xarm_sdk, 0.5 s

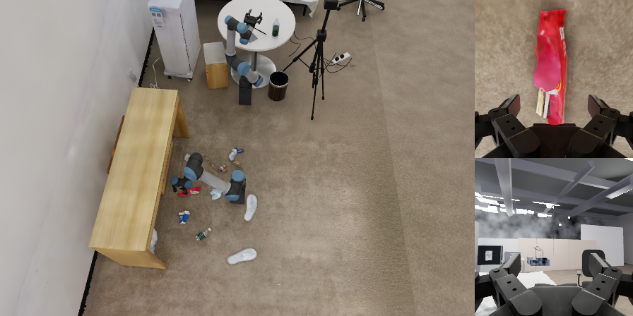R -67 -614 1212, -30 -91 30, -95 32 2, 85. L 508 589 94, -25 -9 -96, 36 -93 0, 85. Camera -81 1750 3136, 3 -45 -89, -100 -7 0
right.set_servo_cartesian([-66.6, -614.0, 1211.9, 4.1, -72.4, 67.5])
right.set_gripper_position(848)
left.set_servo_cartesian([507.8, 588.9, 94.1, -180.0, 15.3, 20.9])
left.set_gripper_position(848)

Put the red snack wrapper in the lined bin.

right.set_servo_cartesian([-66.5, -613.8, 1212.1, 4.0, -72.4, 67.6])
right.set_gripper_position(847)
left.set_servo_cartesian([498.4, 586.0, 64.3, -179.8, 14.7, 20.5])
left.set_gripper_position(850)
